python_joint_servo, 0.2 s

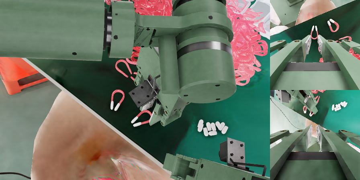R joints 146 -95 40 83 57 -92 -139, 409 -22 105, 0 51 -86, 44 -77 -46, 14. L joints -149 -124 145 -22 -36 88 149, 471 72 20, -12 5 -99, 33 94 0, 20. Camera 281 -43 762, 26 21 -94, 62 -78 0
right.servo_j([2.540, -1.656, 0.693, 1.455, 1.003, -1.597, -2.432])
right.gripper.move(0.014)
left.servo_j([-2.598, -2.156, 2.532, -0.376, -0.631, 1.544, 2.605])
left.gripper.move(0.020)

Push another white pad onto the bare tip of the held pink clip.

left.servo_j([-2.586, -2.141, 2.535, -0.413, -0.631, 1.559, 2.596])
left.gripper.move(0.014)
